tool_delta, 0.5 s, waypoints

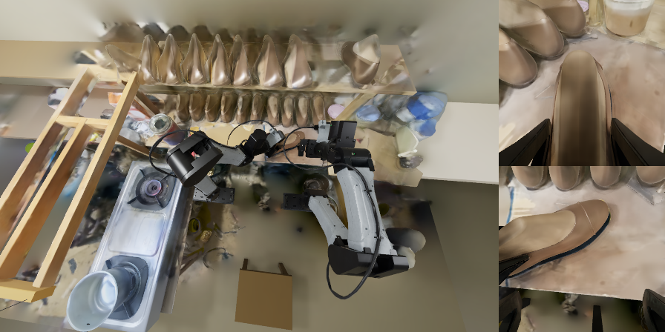R 240 558 268, -9 83 55, 99 11 0, 98. L 126 639 333, 79 43 44, 47 2 -88, 49. Camera 718, -4 95 31, 100 4 0

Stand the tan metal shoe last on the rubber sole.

R500500500500500500501 L497502499499499500458
